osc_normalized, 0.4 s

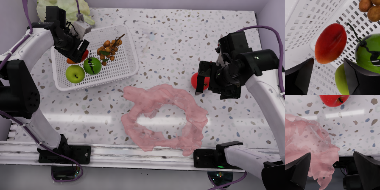R 215 -236 167, 22 8 -97, -11 -99 -10, 86. L 417 311 71, 37 -7 -93, -53 -84 -14, 63. Camera -26 -13 798, 34 2 -94, 3 -100 -1

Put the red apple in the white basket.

[0.181, -0.015, -0.107, -0.062, -0.027, 0.178, -1.00, -0.159, 0.101, 0.309, -0.082, 0.015, 0.169, -0.47]
